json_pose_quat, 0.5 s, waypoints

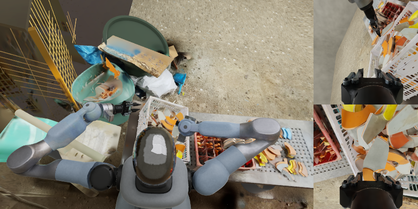R 407 -171 318, 50 -3 -87, 28 95 13, 33. L 444 108 463, 41 -79 -47, -51 23 -83, 33. Camera -152 0 1447, 53 0 -85, 3 -100 2
{"right": {"position": [0.407, -0.171, 0.318], "rotation": [0.257, 0.152, 0.954, 0.027], "gripper": 0.033}, "left": {"position": [0.444, 0.108, 0.463], "rotation": [0.034, -0.345, 0.783, -0.516], "gripper": 0.033}}

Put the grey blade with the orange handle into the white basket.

{"right": {"position": [0.395, -0.122, 0.305], "rotation": [0.262, 0.121, 0.956, 0.045], "gripper": 0.000}, "left": {"position": [0.450, 0.047, 0.460], "rotation": [0.054, -0.214, 0.844, -0.489], "gripper": 0.032}}
